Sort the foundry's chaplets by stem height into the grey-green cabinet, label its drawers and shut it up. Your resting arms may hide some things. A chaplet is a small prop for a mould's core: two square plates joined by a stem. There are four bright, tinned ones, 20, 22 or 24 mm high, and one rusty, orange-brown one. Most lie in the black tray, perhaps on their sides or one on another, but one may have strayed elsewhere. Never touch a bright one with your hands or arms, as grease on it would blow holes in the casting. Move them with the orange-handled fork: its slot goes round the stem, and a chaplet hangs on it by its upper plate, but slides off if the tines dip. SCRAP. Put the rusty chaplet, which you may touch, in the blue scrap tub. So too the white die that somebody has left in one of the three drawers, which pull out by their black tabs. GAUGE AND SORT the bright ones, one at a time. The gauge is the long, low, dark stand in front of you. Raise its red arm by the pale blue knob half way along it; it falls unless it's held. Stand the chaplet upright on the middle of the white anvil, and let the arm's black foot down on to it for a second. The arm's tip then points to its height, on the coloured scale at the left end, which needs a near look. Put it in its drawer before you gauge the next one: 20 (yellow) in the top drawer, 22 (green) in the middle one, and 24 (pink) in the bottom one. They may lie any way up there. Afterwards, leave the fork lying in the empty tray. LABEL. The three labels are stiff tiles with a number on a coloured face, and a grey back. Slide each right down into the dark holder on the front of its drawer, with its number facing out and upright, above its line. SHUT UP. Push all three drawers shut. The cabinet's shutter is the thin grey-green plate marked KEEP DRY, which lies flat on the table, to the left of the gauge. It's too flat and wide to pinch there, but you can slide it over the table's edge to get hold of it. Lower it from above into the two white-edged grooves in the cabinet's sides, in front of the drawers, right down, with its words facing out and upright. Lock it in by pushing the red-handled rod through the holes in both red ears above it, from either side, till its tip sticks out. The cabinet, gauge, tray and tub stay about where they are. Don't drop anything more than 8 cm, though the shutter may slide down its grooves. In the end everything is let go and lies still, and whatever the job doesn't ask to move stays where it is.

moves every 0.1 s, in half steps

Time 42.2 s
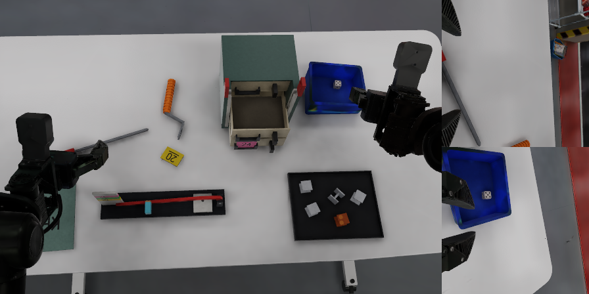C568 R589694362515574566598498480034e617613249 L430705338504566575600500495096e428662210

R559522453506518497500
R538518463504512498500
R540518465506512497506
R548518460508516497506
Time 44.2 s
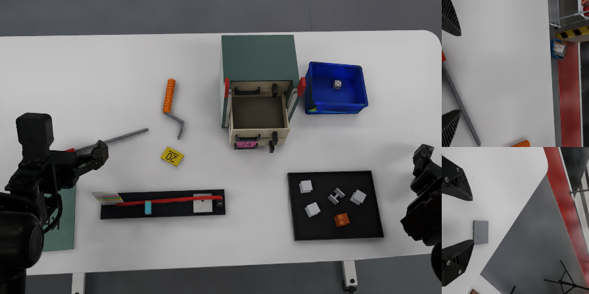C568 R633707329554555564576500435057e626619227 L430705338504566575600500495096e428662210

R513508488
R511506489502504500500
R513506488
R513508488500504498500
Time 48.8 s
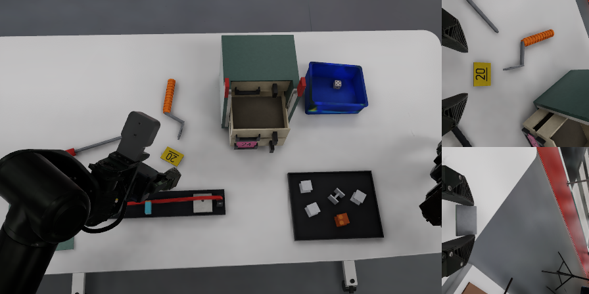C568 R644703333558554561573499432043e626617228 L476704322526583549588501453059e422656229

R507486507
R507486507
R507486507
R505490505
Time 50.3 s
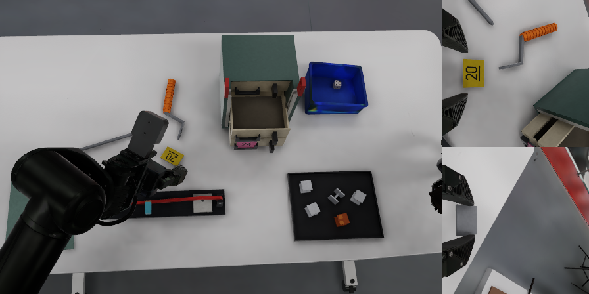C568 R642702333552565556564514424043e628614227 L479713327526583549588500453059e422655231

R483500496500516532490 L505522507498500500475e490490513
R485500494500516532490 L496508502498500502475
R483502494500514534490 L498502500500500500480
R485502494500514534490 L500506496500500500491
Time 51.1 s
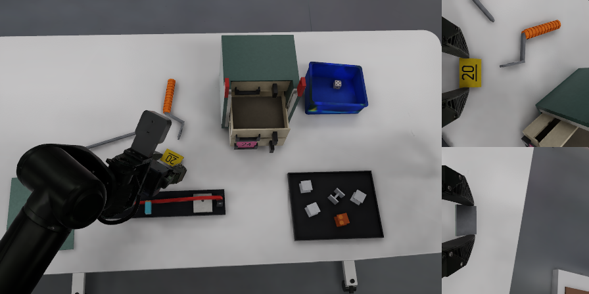C568 R635703330526585545531537412043e631608225 L479713327525584548588500453043e420653234

R491502493498516532490 L499426508
R489502493500516532490 L500418514
R493502493500518532490 L505446511
R491504491500516532490 L505474511e481486512
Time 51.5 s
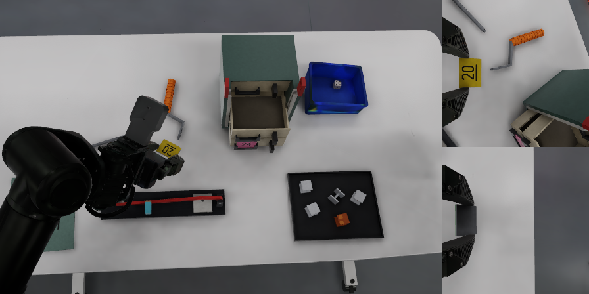C568 R632704329511590543512542410043e631606224 L479702328525584548588501453043e421652237

R491502491500516532490 L502492504e471482510
R491504491498516532490e501510488 L495498505
R491504493498516532490e498524484 L500496504
R489508489498518534490 L502496504
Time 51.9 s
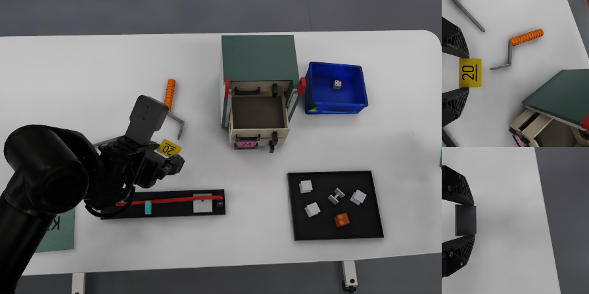C568 R629703328492590542490541409043e631609221 L479702328525584549588501453043e418650238

R488508487498518534490 L502496504e475482509
R488510487500520536490 L502496502e469478510
R489508489500520536490 L490502501
R487508490498518536490
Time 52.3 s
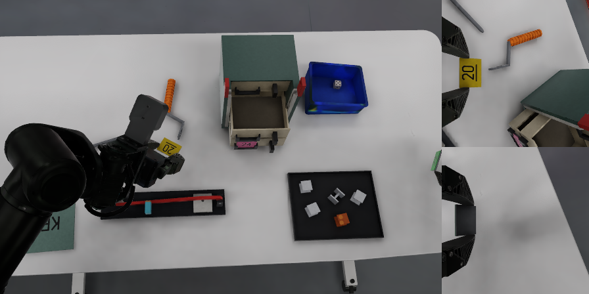C568 R626705325474587543469535412043e627622216 L479701328525583549588501453043e415647239

R487504493500518536490
R487504495500520534490 Le477480509
R487504493500520534490 Le475478509
R485502494500518536490e456560499 L494504501
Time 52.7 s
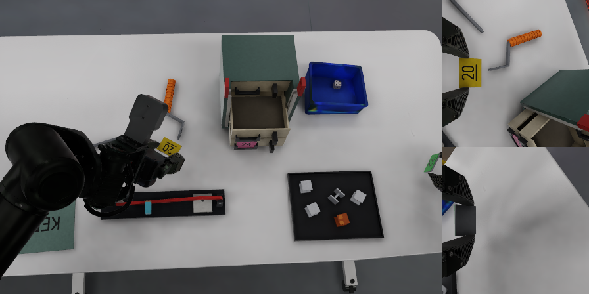C568 R623705324460579547451524416043e620633215 L479701328525583549588501453043e413645240

R485502494500518536490e454556503
R486500500500520536490
R488500499500518534490
R487504495500516532490 Le483484506
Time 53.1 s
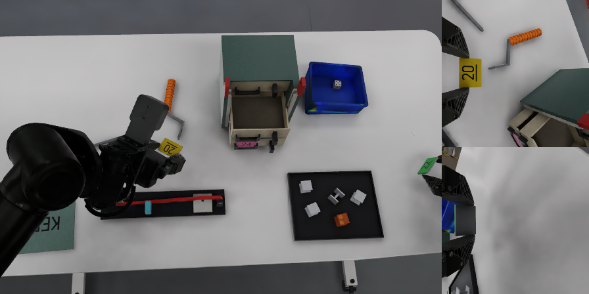C568 R620705323447568552437510423043e613642216 L479701328526583549588500453043e412645240

R488522497500516530490 Le483484506
R490542499501514526490 L496500500
R492538499500508514490e466522532
R496526500e471516528
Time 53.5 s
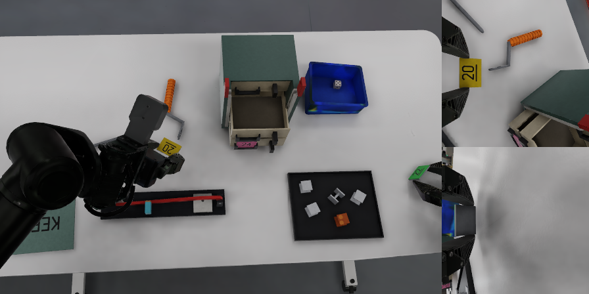C568 R618713322443561555431501428043e607646220 L479701328525583549588501453043e411643241

R499504508502502504520
R498500504502500502520
R498500500500500500516
R498500500500500500507e481512512 Le488490503
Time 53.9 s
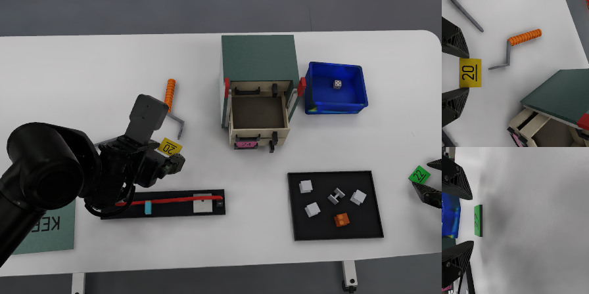C568 R618713322443561555431501428060e605647222 L479701328526583549588500453043e410643241

Re478512515 Le488490503
R497494506
R502476496
R503460492
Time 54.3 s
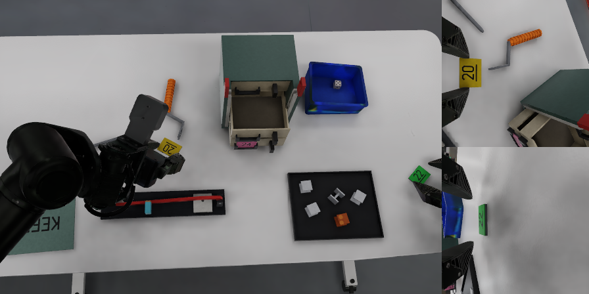C568 R618709322442560556431500428061e603648222 L479701328525583549588501453043e409642242

R505452495
R505474495
R505480493
R505480491
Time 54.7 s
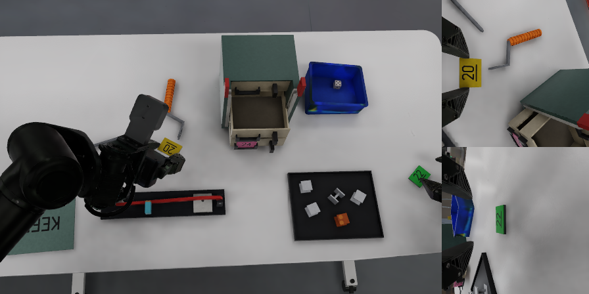C568 R618703322442560556431501428061e603649219 L479701328525583549588500453043e409642242

R505478495e488508501
R505484495e488508503
R506484497
R507484495
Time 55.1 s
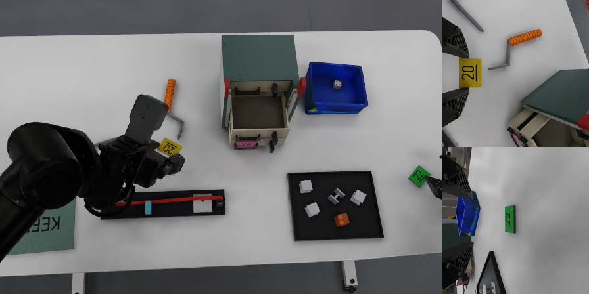C568 R618699322442560556431501427061e603649219 L479701328525583549588500453043e409642242

R507488493
R507488495
R507492495
R509496495
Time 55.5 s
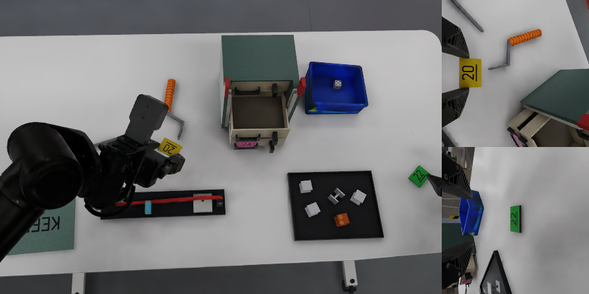C568 R618697322442559556431501427061e603650218 L479701328525583549588500453043e409642242

R509500495
R509502495
R507502495
R507502495
R504500498
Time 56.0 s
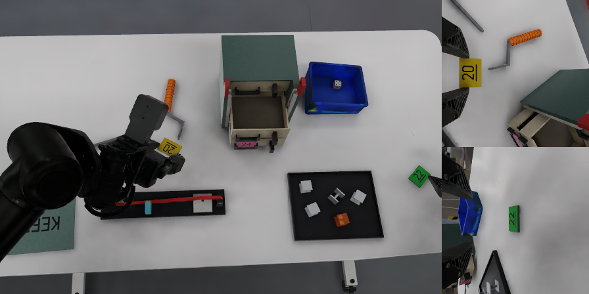C568 R619697321442560555431501428061e602650218 L479701328525583549588500453043e409642242

hold
hold
hold
hold
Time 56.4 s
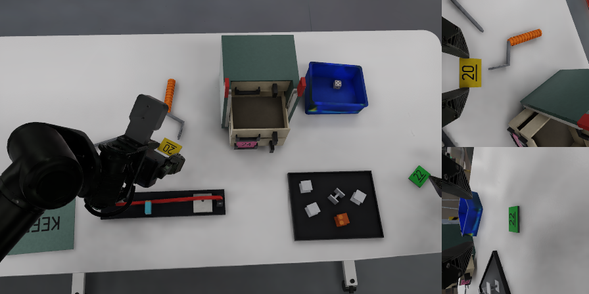C568 R619697321443560556431501428061e602650219 L479701328525583549588500453043e409641242

R500504502491500489500 L498496500503512510490
R498506502479500478500 L494490501505522522490
R495504505477498475500 L496484502507526527490
R493506505477498475500e530478500 L500482504507528525490
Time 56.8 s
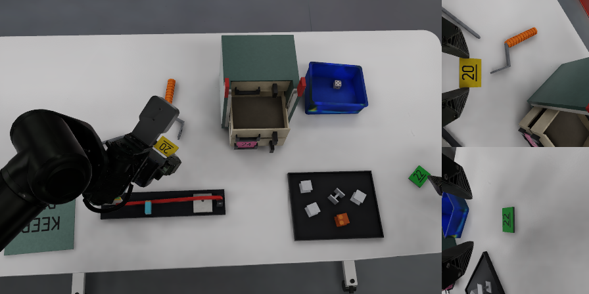C568 R619698322452574547430500428061e603649219 L477700328520585548580515441043e409637247

R493506505475498475500e539470503 L502484502507530525490e497454543
R496510498473498473500 L498482504507528527490e495450543
R494508503475498473500 L493484505508526529490
R491504505477498475500 L497484504507528527490
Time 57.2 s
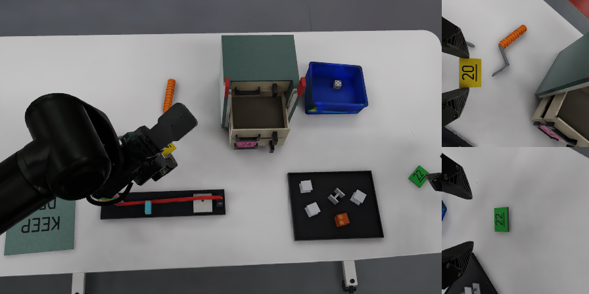C568 R619700322466588533430500428061e608644222 L476697329513586549565529430043e409630254

R493504507477498475500e531458539 L502484502507528525490
R493506507475498475500e532450545 L500484500507528527490e503444538
R500506502474498471500 L500484500507528527490e505436540
R496506502475498473500 L495484505507528527490
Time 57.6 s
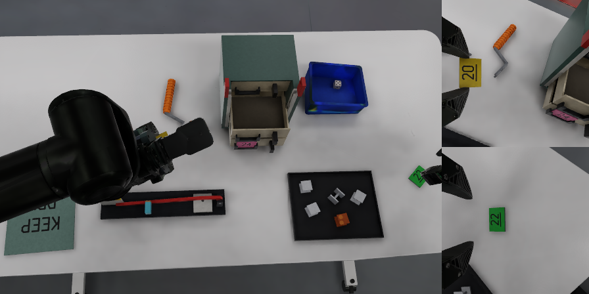C568 R618701322485598514430500428061e612636233 L475694329506586551541544420043e410619262

R497506504475498475500 L493484505507528527490
R499506506475500475500e492458569 L498484500507528527490
R497506506475500475500e493446573 L500484500507528527490
R505502505474500471500 L500486500507528527490e522432534
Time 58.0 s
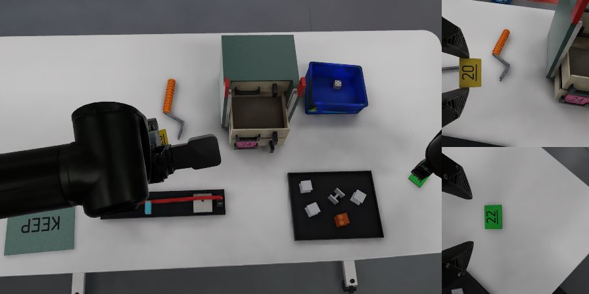C568 R617703323502600496430498428061e609628247 L474691329500584554516553417043e412609267

R505502505476500471500 L496486502508528529490e526426533
R501502506475498473500 L493482507508528529490
R502500504486498484500 L497482504507528527490
R509494505497500492500 L498484500507528527490
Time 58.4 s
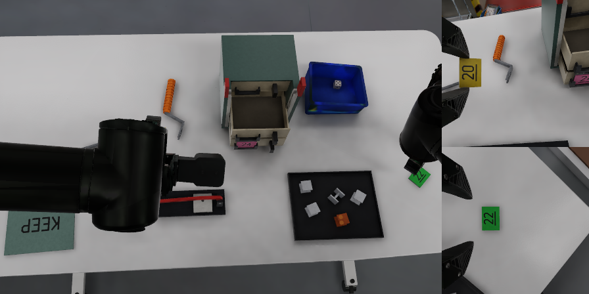C568 R616704324516597483431499428061e603622258 L473689330495581558492558419043e417598271

R508500499 L496486500506528530490e539436520
R504500500e505478507 L496486500506528530490e543432519
Re507476509 L495482505507528527490
R510494501 L494484503507528527490
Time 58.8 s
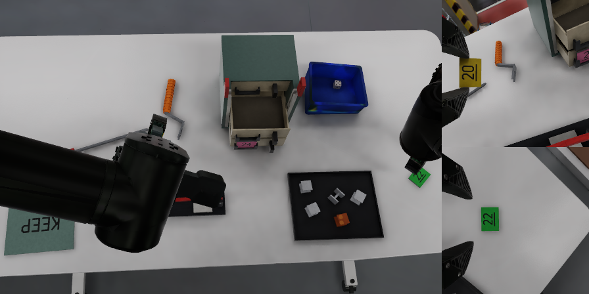C568 R617703324516597483431499428061e603619259 L472686330491577564463557426043e425585275

R506500497 L494486501508528529490
R502504496 L496486500506528530490
L494486501505528528490e551448504
L494484503507528527490
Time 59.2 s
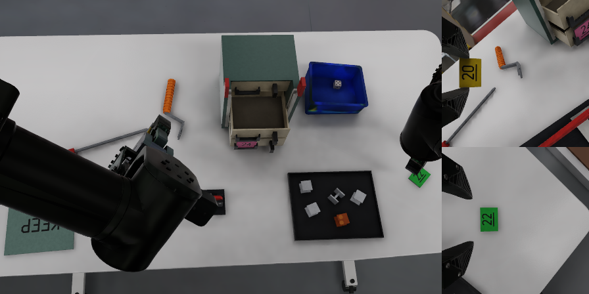C568 R617704324516597483431499428061e604619259 L471683331489572569439550438043e434576276

L492486503508528529490
Re502486504 L496486500505528528490
Re502488504 L494486499505526528490
R502496502 L492486501508526529490
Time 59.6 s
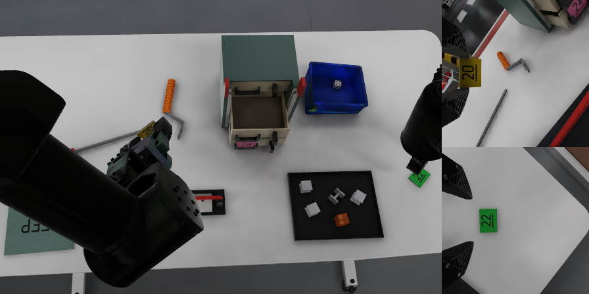C568 R617703324517597483430500428061e604617260 L470680331490567574420539454043e443569276

L494488501508528529490
R496504498 L494486501505528528490e532484496
R498502498 L492486501505528528490e508494499
L488488499507526527490
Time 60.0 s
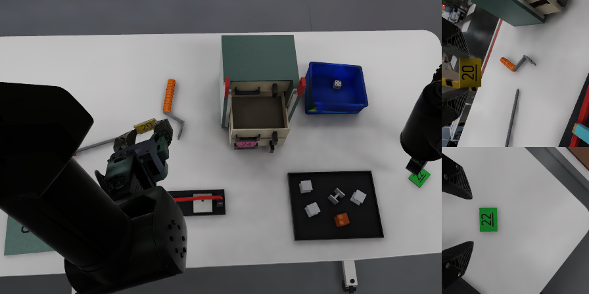C568 R617704324516597483431499428061e604617260 L470677332493561579407524473043e449566275

L487490495505524528490
L489492495506524530490
L488490499506526530490
L484492498505526528490
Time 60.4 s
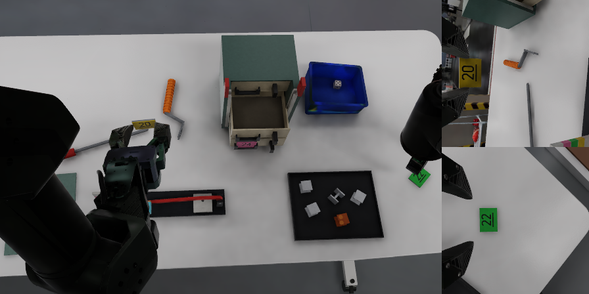C568 R617703324516597483431499428061e604617260 L470674332497556583400506493043e448566275

L486494500504514518490
L488502499501502506490
hold
hold
